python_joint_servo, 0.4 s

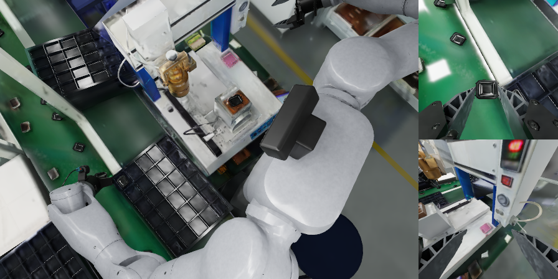R joints -6 33 -26 -92 62 -10 50, 248 -506 233, 71 38 -59, 47 -88 0, 82. L joints 53 -51 -42 -57 -13 33 -45, 501 266 18, 28 -30 -91, -72 -69 1, 41. Camera 97 167 1010, 14 -23 -96, -85 -52 0
right.servo_j([-0.100, 0.572, -0.462, -1.600, 1.078, -0.178, 0.865])
right.gripper.move(0.082)
left.servo_j([0.931, -0.883, -0.739, -0.993, -0.235, 0.572, -0.786])
left.gripper.move(0.041)

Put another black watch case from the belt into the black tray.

left.servo_j([0.881, -0.763, -0.557, -1.050, -0.087, 0.122, -1.070])
left.gripper.move(0.031)
